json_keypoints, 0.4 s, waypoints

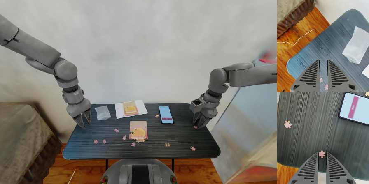R 309 -343 21, 1 0 -100, 97 23 1, 24. L 286 305 59, 0 0 -100, 77 -64 0, 24. Base. Camera -112 23 575, 81 -2 -59, -1 -100 1
{"right": {"points": [308.7, -342.7, 141.4, 288.0, -347.7, 21.2, 330.8, -337.4, 21.5]}, "left": {"points": [285.7, 304.2, 179.2, 303.1, 290.5, 59.2, 269.1, 318.9, 59.2]}, "base": [0.0, 0.0, 0.000]}

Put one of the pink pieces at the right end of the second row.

{"right": {"points": [305.7, -343.2, 134.9, 285.2, -348.5, 14.7, 328.2, -338.1, 15.1]}, "left": {"points": [286.0, 304.3, 179.2, 302.9, 290.7, 59.1, 269.0, 318.7, 59.2]}, "base": [0.0, 0.1, 0.001]}
